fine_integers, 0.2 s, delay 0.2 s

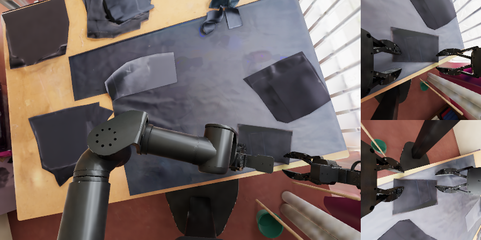R 218 -340 30, 7 50 -86, 99 -12 1, 48. L 242 -166 28, -5 -40 -92, -99 13 0, 49. Camera 303 3 815, 11 11 -99, 2 -99 -11
21761,-34024,2980,-20541,-18185,-5585,4790,24229,-16575,2843,18553,-21087,3907,4898

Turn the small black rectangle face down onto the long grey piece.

21796,-34076,2317,-20545,-18190,-5592,3617,24105,-16608,2235,18515,-21011,3913,3586
